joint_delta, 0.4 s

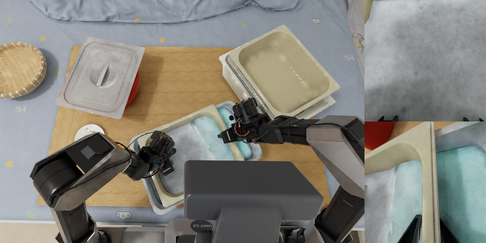R joints 30 110 -61 6 11 8, 324 -103 86, 8 44 -89, 38 -84 -38, 16. L joints -39 110 -36 -20 4 27, 251 100 39, 18 -32 -93, -88 -48 -1, 45. Camera 178 52 763, 29 0 -96, -1 -100 0

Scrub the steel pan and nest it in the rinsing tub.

R500500500500500500484 L468322395791515477484
